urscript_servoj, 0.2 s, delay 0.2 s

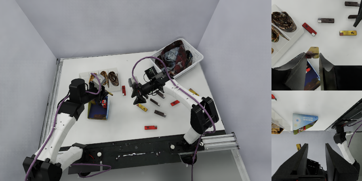R joints 30 94 75 -39 -57 -51, 259 -12 181, -17 87 -47, -99 -16 5, 40. L joints -18 63 55 -21 25 11, 299 140 235, 62 -65 -44, -71 -70 4, 23. Camera -128 -1 987, 48 -3 -87, -9 -100 -2
servoj([0.5167, 1.6447, 1.3031, -0.6728, -0.9977, -0.8829]) # right
rq_move(143) # right
servoj([-0.3154, 1.1019, 0.9588, -0.3668, 0.4438, 0.1953]) # left
rq_move(192) # left

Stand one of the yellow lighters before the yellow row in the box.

servoj([0.6420, 1.7812, 1.4223, -0.8947, -0.3516, -0.3581]) # right
rq_move(140) # right
servoj([-0.1326, 1.1730, 1.0407, -0.6496, 0.0456, 0.0314]) # left
rq_move(223) # left
